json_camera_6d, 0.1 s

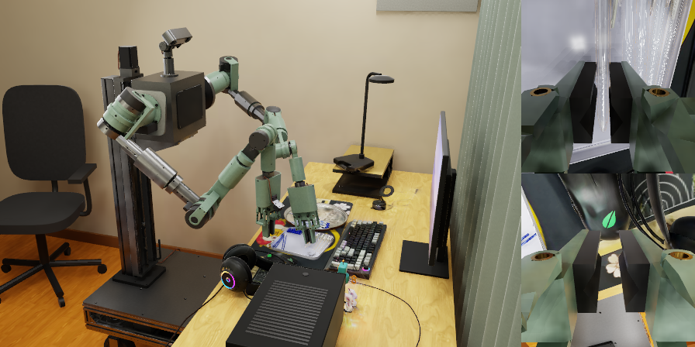R 26 188 1619, 1 94 34, -64 27 -72, 11. L 176 234 1773, 18 98 9, 85 -11 -52, 8. Camera 859, 0 -94 -34
{"right": {"position": [0.026, 0.188, 1.619], "rotation": [0.768, 0.211, -0.604, -0.640, 0.267, -0.721], "gripper": 0.011}, "left": {"position": [0.176, 0.234, 1.773], "rotation": [0.501, -0.169, 0.849, 0.846, -0.112, -0.522], "gripper": 0.008}}

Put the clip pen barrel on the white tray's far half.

{"right": {"position": [0.025, 0.188, 1.619], "rotation": [0.768, 0.211, -0.604, -0.640, 0.267, -0.721], "gripper": 0.012}, "left": {"position": [0.174, 0.237, 1.772], "rotation": [0.507, -0.167, 0.846, 0.843, -0.109, -0.527], "gripper": 0.000}}
